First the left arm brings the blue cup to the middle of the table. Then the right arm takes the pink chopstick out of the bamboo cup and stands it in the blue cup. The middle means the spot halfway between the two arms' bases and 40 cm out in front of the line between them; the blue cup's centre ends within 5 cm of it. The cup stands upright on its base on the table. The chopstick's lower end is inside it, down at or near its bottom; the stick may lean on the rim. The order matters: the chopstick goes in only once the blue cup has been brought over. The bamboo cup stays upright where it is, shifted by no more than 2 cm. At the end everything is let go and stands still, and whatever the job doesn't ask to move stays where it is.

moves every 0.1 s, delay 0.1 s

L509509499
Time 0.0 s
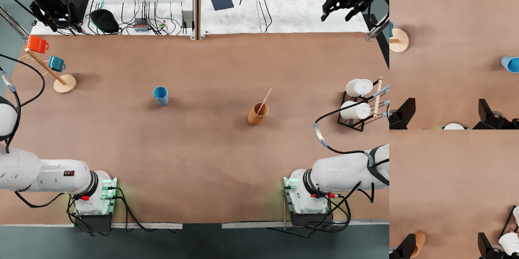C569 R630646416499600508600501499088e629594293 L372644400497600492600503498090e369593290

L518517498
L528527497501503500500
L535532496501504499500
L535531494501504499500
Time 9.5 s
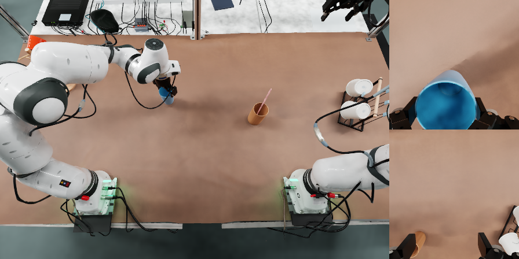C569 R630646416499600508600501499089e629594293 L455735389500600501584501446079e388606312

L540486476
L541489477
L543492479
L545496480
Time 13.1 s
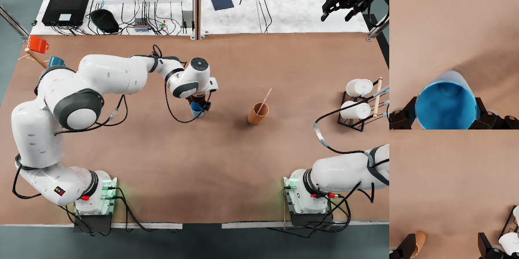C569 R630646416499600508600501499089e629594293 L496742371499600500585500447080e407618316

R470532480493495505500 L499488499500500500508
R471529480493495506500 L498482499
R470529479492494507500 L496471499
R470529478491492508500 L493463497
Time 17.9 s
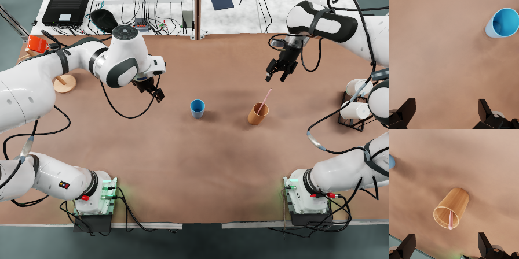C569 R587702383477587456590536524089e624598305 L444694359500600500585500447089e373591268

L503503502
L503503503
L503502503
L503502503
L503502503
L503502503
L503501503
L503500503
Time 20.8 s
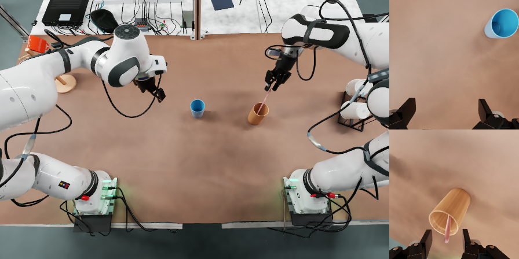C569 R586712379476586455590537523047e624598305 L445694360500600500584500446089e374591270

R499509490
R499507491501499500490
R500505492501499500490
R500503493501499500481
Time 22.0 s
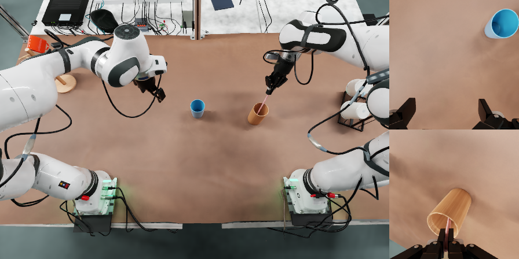C569 R585715377476586455590537524007e623598305 L445694360500600500585500447089e374591270

R502494497501500500492
R502494497
R502494497
R502495497
R502496497
R501498498
hold
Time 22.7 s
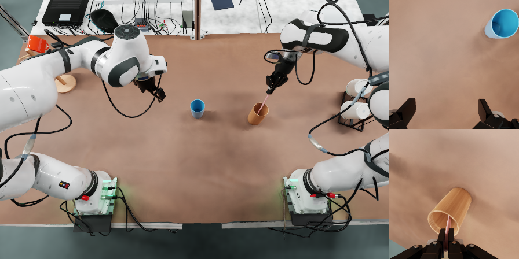C569 R586714376476587456590537524007e623598303 L445694360500600500585500447089e374591270

hold
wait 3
R502492503
R503483506
R507467510
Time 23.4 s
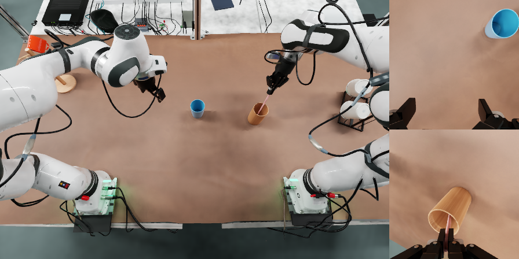C569 R586713376476587456590537524007e624597302 L445694360500600500585500447089e374591270

R509452513
R512436517
R515426519
R513421515
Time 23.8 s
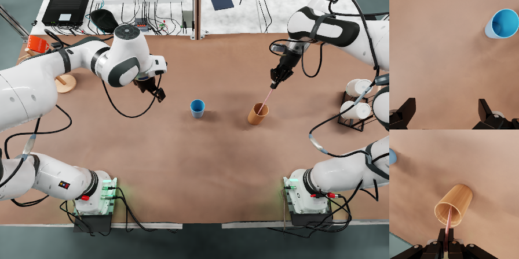C569 R587701379474586456589539524007e624596300 L445694360500600500585500447089e374591270

R512419510501499497492
R501423502505497497492
R492426495509496497492
R479445491511495497492
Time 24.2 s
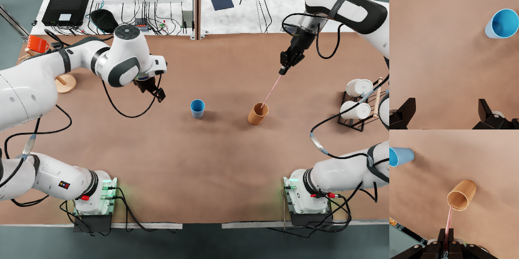C569 R588678381473587458587540528007e625595295 L445694360500600500585500447089e374591270

R468463488512494497492
R461478487512494497492
R470492492509497497492
R470501492509497497492
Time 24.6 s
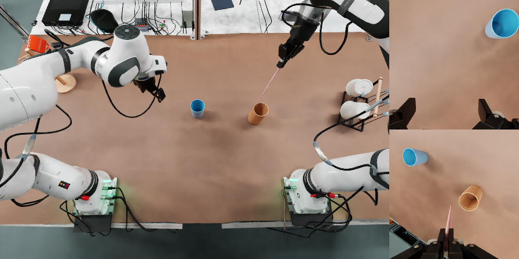C569 R578664377476591468584537540007e625592286 L445694360500600500585500447089e374591270

R469505492510497498492
R464506491512497499492
R471504492510498499492
R469503489511497499492
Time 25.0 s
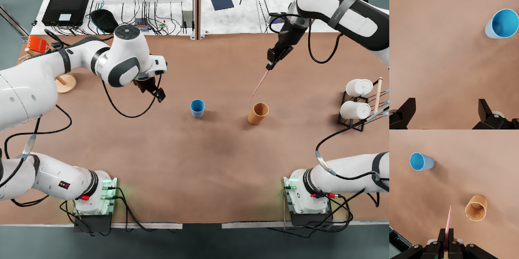C569 R567665375477594475581533549007e624592281 L445694360500600500585500447089e374591270

R467502489512497499492
R461503488513496500492
R470502490510498500492
R469503489511497500492
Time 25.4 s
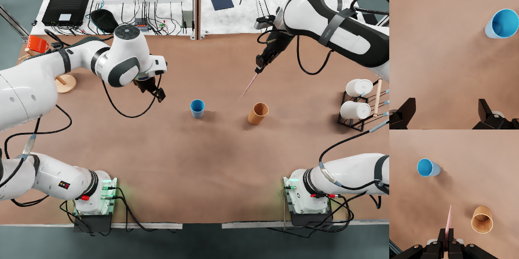C569 R556666372477596484577528558007e623591275 L445694360500600500585500447089e374591270

R467504490512497500492
R461505489513496501492
R469504490511497500492
R469505489511497500492
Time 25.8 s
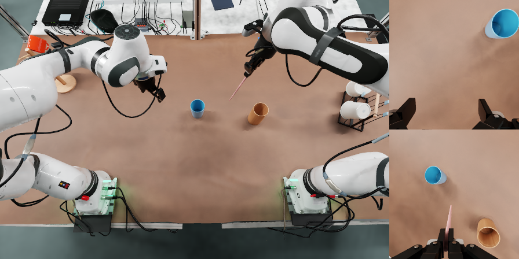C569 R545667368476597494573523565007e623591271 L445694360500600500585500447089e374591270

R468505490512497500492
R462506490514496500492
R471505492511497500492
R471507491512497499492
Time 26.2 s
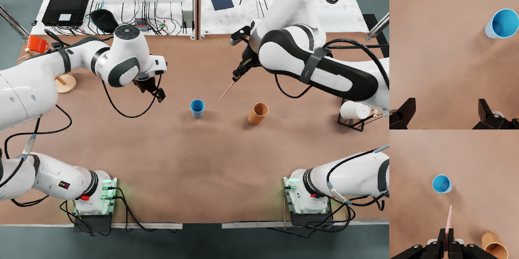C569 R533669365473596502568517572007e623592267 L445695360500600500585500447089e374591270

R470509493513496499492
R466512493515495499492
R474510494513497498492
R477513496511498498492
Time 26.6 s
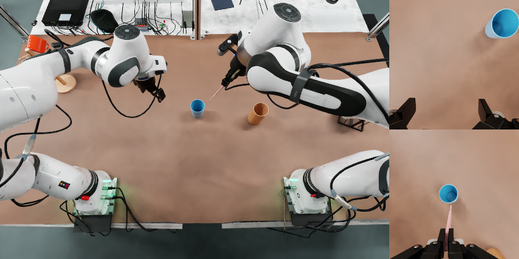C569 R522672361470595511563511577007e622592266 L445695360500600500585500447089e374591270

R481514500509499498492
R482515502508499499492
R482515503507499499492
R484513504505500499492
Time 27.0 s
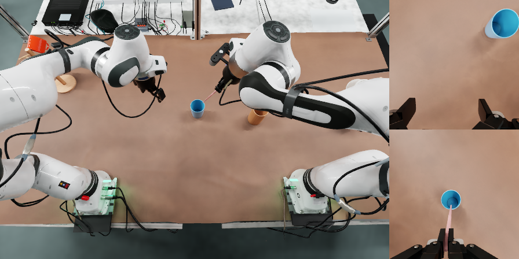C569 R517675359470594518560504580007e621592265 L445695360500600500585500447089e374591270

R486513505503500499492
R488513506
R489513507
R489513506
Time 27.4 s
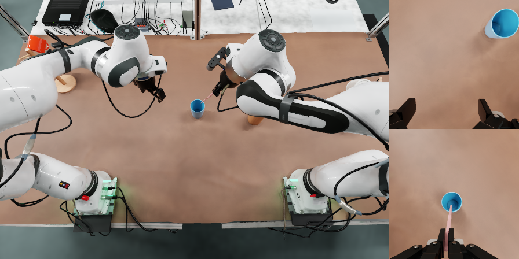C569 R515678359469593520559502581007e620592265 L445695360500600500585500447089e374591270

R489513506502501498492
R489512505
R489511505
R490508505
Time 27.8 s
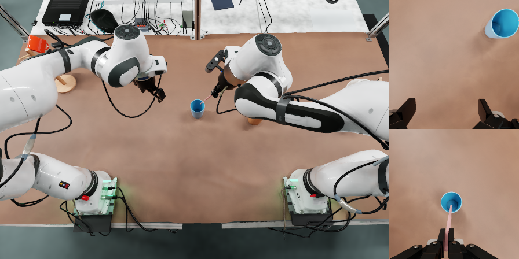C569 R514682359470593520559502581007e620592267 L445695360500600500585500447089e374591270

R491505505
R492503506
R492502506
R492502506
R493502506
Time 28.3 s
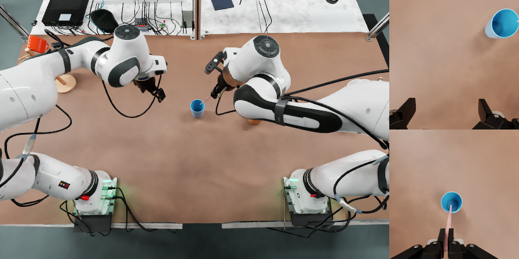C569 R514683359470593521559501581007e619592268 L445695360500600500585500447089e374591270

R492502505
R493501504
R495499504
R497498504
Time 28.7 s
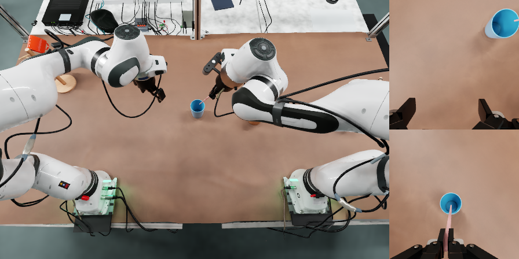C569 R512684359471593522560500580007e618592269 L445695360500600500585500447089e374591270

R500498503
R501498501
R502499499
R502500498
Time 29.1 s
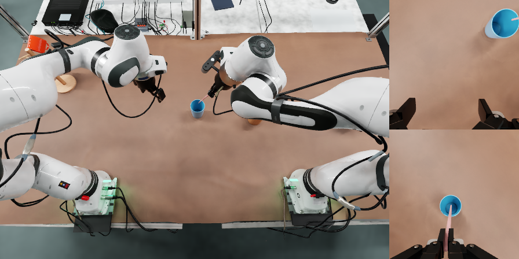C569 R511683361470593522560500580007e618592270 L445695360500600500585500447089e374591270

R502500498
R503500498
R503500498
R503500499
R502499499
R502499499
R502499499
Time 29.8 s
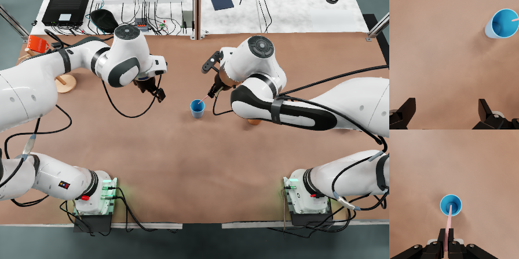C569 R511683360471593521560500580007e618592271 L445695360500600500585500447089e374591270

R502499499
R502499500
R502499500
R502499500
R500508500
R498518500
R496533501
R492546503
R491541504
R489544504
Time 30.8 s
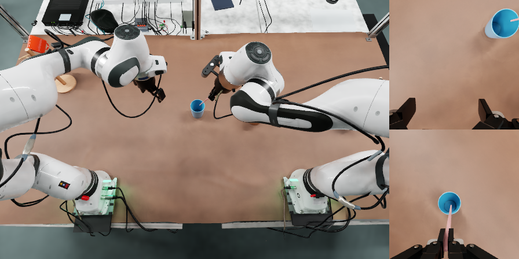C569 R512689360472594522559498580007e617592272 L445695360500600500585500447089e374591270

R489542505
R489540505
R490531503
R490528502
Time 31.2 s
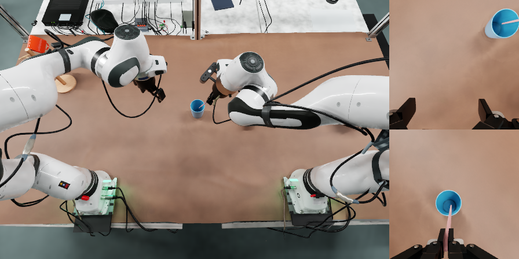C569 R511700361473594522559498580007e614593278 L445695360500600500585500447089e374591270

R491524502
R491523501
R492522501
R492520500
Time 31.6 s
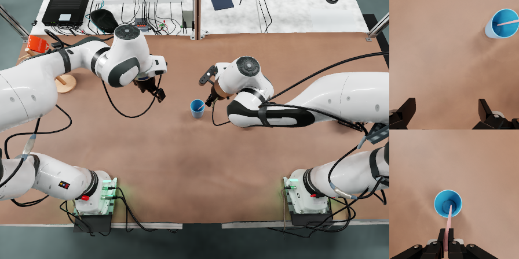C569 R510705362473594522559498580007e613594283 L445695360500600500585500447089e374591270

R492519500
R493519500
R493519499
R493519499
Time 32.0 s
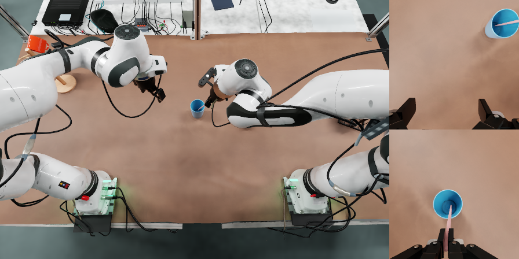C569 R509708363473594522559498580007e612594286 L445695360500600500585500447089e374591270

R493516499
R494513499
R494510499
R495509499
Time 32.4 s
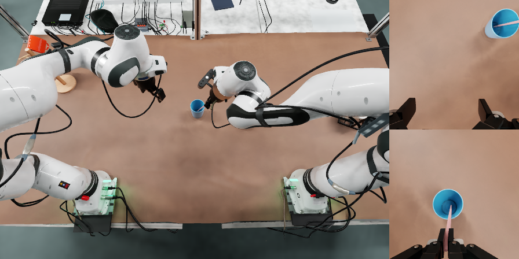C569 R509710363473594522559499580007e611595287 L445695360500600500585500447089e374591270

R495508499
R495508499
R495508498
R496507498
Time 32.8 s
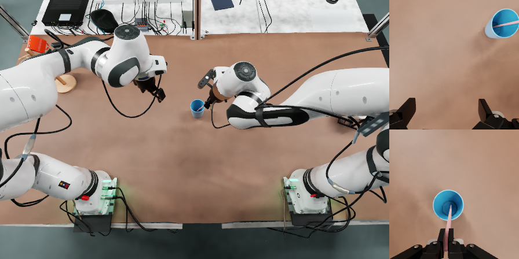C569 R508711363472593522560499580007e611595288 L445695360500600500585500447089e374591270

R497504498
R498501499
hold
R500497499
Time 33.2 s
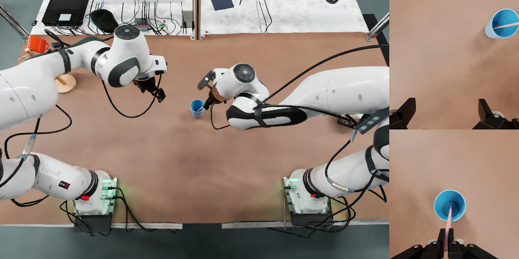C569 R508713362471593521560500580007e610595290 L445695360500600500585500447089e374591270

R500497500
R500497500
R501497500
R501497500
R501497500
R501497500
R501497500
R501497500
R501498500
R501498500
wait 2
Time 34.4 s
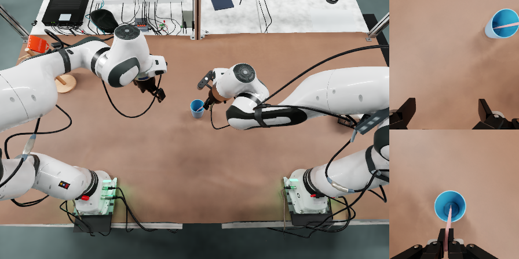C569 R507712362471593522560500580007e611595289 L445695360500600500585500447089e374591270

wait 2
R502501499
R502501499
R502501499500500500518
R501500499500500500518
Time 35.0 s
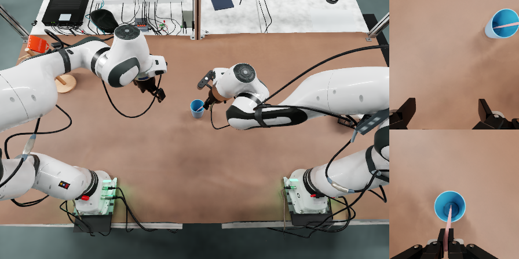C569 R507712362471593522560500580007e611595289 L445695360500600500585500447089e374591270

R501500499500500500536
R501499499500500500526
R503489498500500500526
R505479497500500500517
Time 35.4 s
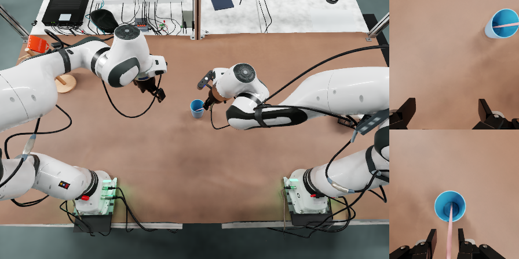C569 R507712362471593522560500580039e611595288 L445695360500600500585500447089e374591270

R506463498500500500521
R507450500500499500513
R508438507501498500529
R508432514501498501517
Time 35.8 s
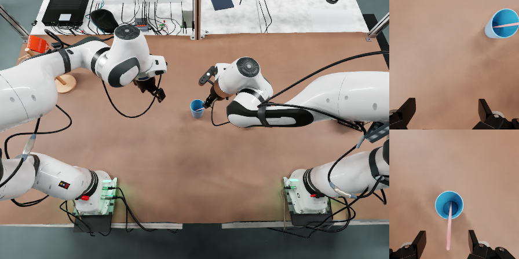C569 R509703362471593522561500579064e613594282 L445695360500600500585500447089e374591270

R508432525500498501524
R507435533500498501511
R505443536499498501508
R502450538498498501500
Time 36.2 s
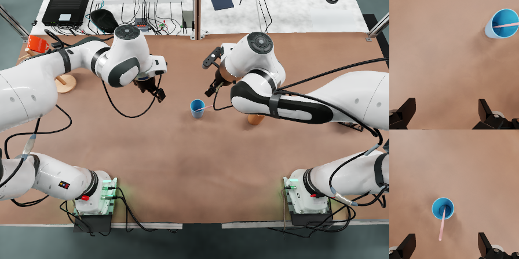C569 R513682368472593524561498579089e617592274 L445695360500600500585500447089e374591270

R500461534498498501500
R498468531498497502500
R495483523498497502500
R493495517498497502500
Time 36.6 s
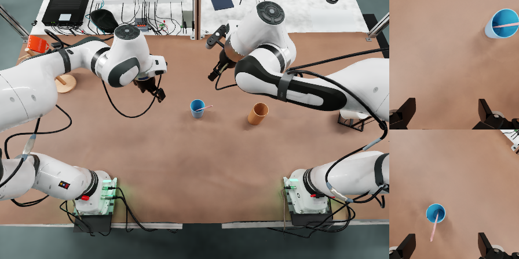C569 R515667375472593525562498579089e618592274 L445695360500600500585500447089e374591270

R492504512497497501500
R492507510497497501500
R491507511497497501500
R491506511497497502500
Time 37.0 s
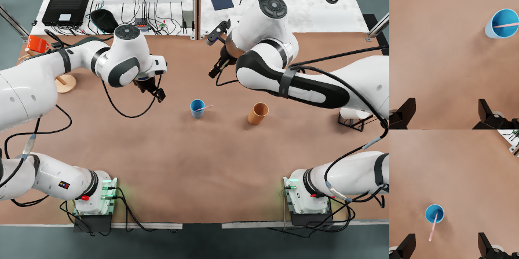C569 R516666376472593524561497579089e618592275 L445695360500600500585500447089e374591270

R492506511497498502500
R494505508
R496504505
R497501500
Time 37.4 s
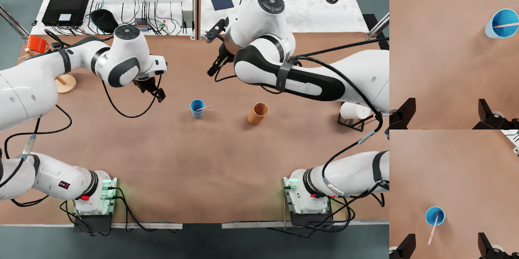C569 R514667379471593522560500580089e617592278 L445695360500600500585500447089e374591270

R499499497
R501497496
R502498496
R504498498
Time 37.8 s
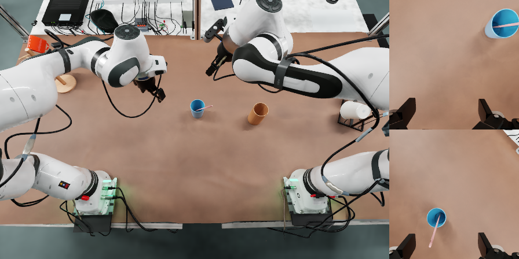C569 R512668379470593521559501581089e616593280 L445695360500600500585500447089e374591270

R505499498
R505499498
R504499498
R504499498
R504499497
R503500498
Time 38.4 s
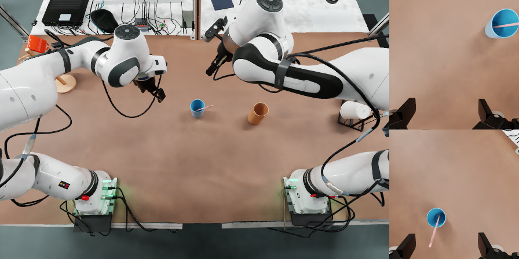C569 R513667379470593521559501580089e616593280 L445695360500600500585500447089e374591270

R503502498
R502503499
R501502500
hold
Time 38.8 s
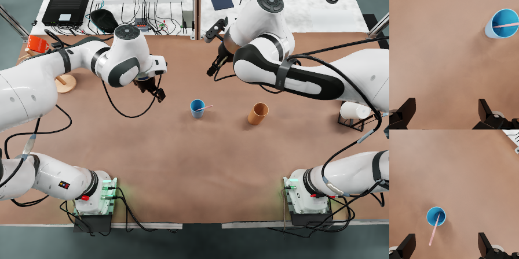C569 R514667378471593521559501580089e616592279 L445695360500600500585500447089e374591270

hold
hold
hold
hold
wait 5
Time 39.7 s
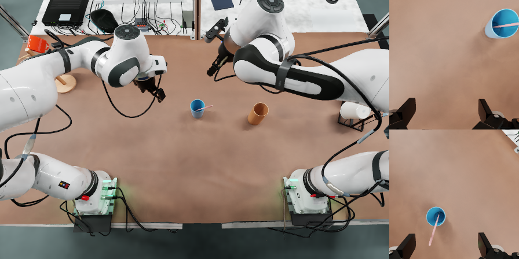C569 R514667379470593521560501580089e616592279 L445695360500600500585500447089e374591270

hold
hold
hold
hold
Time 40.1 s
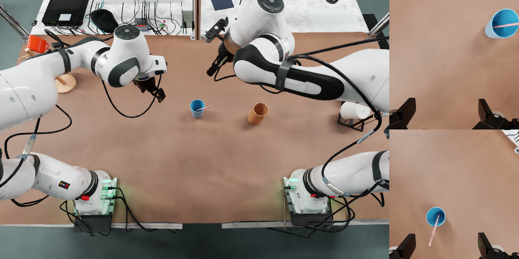C569 R514667379470593522560501580089e616592279 L445695360500600500585500447089e374591270

done
